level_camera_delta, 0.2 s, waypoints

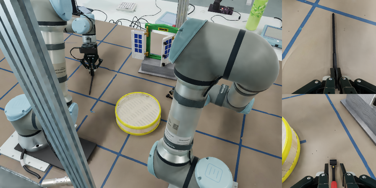R 165 865 830, -46 80 39, 66 1 76, 24. L -279 909 1013, 1 87 -48, -100 0 -2, 7. Camera 928, 0 73 68, 100 0 0

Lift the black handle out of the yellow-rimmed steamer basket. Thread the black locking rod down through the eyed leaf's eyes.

R500498500505500505502 L500500500500500500493
